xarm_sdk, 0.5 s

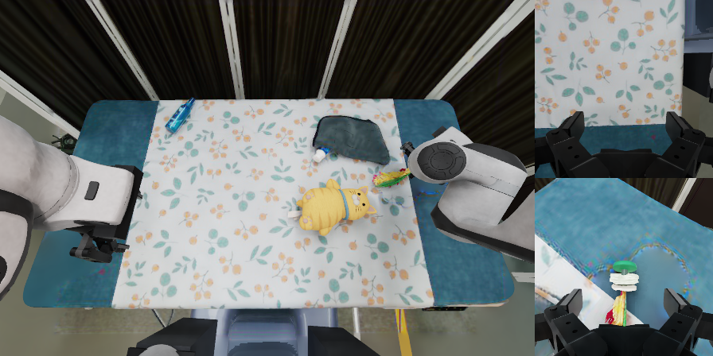R 589 -446 81, 38 -44 -81, -75 -66 0, 85. L 333 249 299, 0 0 -100, -100 1 0, 85. Camera 261 -4 740, 36 2 -93, 6 -100 0
right.set_servo_cartesian([588.7, -446.1, 80.9, 179.8, -35.6, -48.4])
right.set_gripper_position(849)
left.set_servo_cartesian([332.5, 249.2, 298.6, 179.9, -0.2, -90.5])
left.set_gripper_position(849)

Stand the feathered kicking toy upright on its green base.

right.set_servo_cartesian([603.6, -465.7, 48.9, 180.1, -36.1, -49.5])
